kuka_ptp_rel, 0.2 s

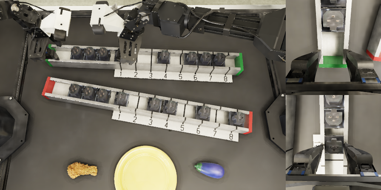R joints -25 39 -22 10 53 -27, 230 78 68, 2 40 -92, 100 -7 -1, 44. L joints 58 -3 40 -11 47 70, 245 287 57, 0 -19 -98, -100 5 -1, 45. Camera -119 10 684, 32 0 -95, -1 -100 -1

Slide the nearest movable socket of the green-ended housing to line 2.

R: PTP_REL {A1 0.15, A2 -0.25, A3 0.44, A4 -0.20, A5 -0.59, A6 0.37}
R: GRIP(43.6)
L: PTP_REL {A1 -0.05, A2 -0.02, A3 0.12, A4 0.01, A5 -0.07, A6 -0.04}
L: GRIP(44.1)
